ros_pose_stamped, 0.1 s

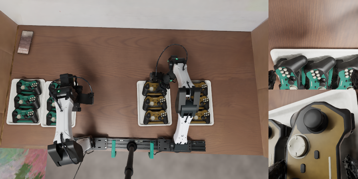R 351 -134 45, -37 57 -74, 91 6 -41, 67. L 252 313 145, 2 8 -100, -100 1 -2, 92. Camera 142 8 1147, 17 -1 -99, 2 -100 1
right_pose: {position: {x: 0.3512, y: -0.1340, z: 0.0450}, orientation: {x: -0.683, y: -0.634, z: -0.060, w: 0.358}}
right_gripper: {position: 0.0671}
left_pose: {position: {x: 0.2517, y: 0.3133, z: 0.1452}, orientation: {x: -0.704, y: 0.710, z: 0.021, w: 0.032}}
left_gripper: {position: 0.0918}

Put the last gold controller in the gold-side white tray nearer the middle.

right_pose: {position: {x: 0.3576, y: -0.1378, z: 0.0357}, orientation: {x: -0.673, y: -0.655, z: -0.042, w: 0.340}}
right_gripper: {position: 0.0270}
left_pose: {position: {x: 0.2517, y: 0.3133, z: 0.1450}, orientation: {x: -0.703, y: 0.710, z: 0.021, w: 0.032}}
